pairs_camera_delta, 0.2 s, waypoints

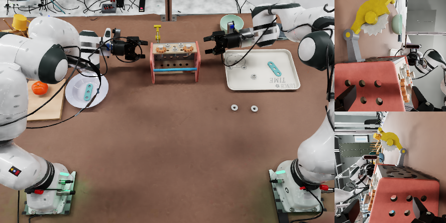R 189 -334 1186, -97 15 17, 22 42 88, 89. L -105 -314 1184, 97 1 24, 22 -48 -85, 89. Camera 1049, -2 -44 -90

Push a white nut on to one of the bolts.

R: position x=+15 y=-1 z=+6 rotation rx=-1.0 ry=-0.3 rz=-1.6 grip=+1 | L: position x=-14 y=+10 z=+9 rotation rx=+0.5 ry=+0.7 rz=+1.4 grip=+1
